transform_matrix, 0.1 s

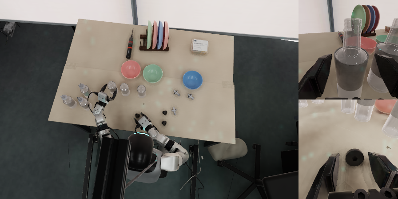R 250 66 27, 62 71 -34, 77 -64 5, 44. L 392 255 101, 95 -30 -1, -30 -95 2, 65. Camera -32 -43 1367, 29 4 -96, 15 -99 0
right matrix: 0.186 0.765 0.616 0.250 0.291 -0.642 0.710 0.066 0.939 0.048 -0.342 0.027; gripper: 0.044
left matrix: 0.012 -0.301 0.953 0.392 0.018 -0.953 -0.302 0.255 1.000 0.021 -0.006 0.101; gripper: 0.065

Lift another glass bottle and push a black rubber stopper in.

right matrix: 0.189 0.766 0.615 0.252 0.293 -0.642 0.709 0.067 0.937 0.046 -0.346 0.022
left matrix: 0.013 -0.299 0.954 0.401 0.012 -0.954 -0.299 0.254 1.000 0.015 -0.009 0.101; gripper: 0.064
